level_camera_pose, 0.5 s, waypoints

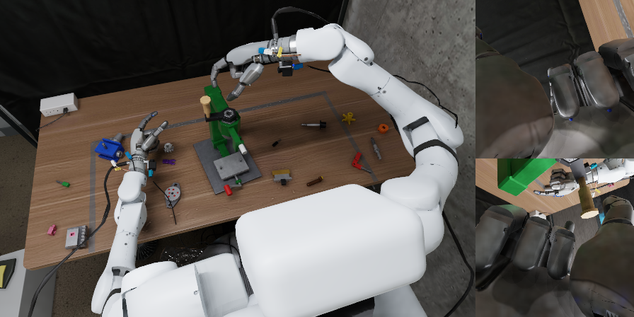R -37 574 583, -40 86 -31, 62 0 -79, 47, tips -66 -134 234, -64 -195 235, -30 -144 134, -9 -147 131, 10 -154 122. L -269 827 687, 80 -11 59, -50 44 75, 95, tips -74 115 223, -78 229 222, -30 153 127, -9 155 124, 10 161 115. Camera 993, 0 84 54, 100 0 0
R491643396460586469562500421047t500500500i500500500m500500500r500500500l500500500 L433707422580489559450544575095t500500500i500500500m500500500r500500500l500500500

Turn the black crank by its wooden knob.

R485643394449577462560500420046
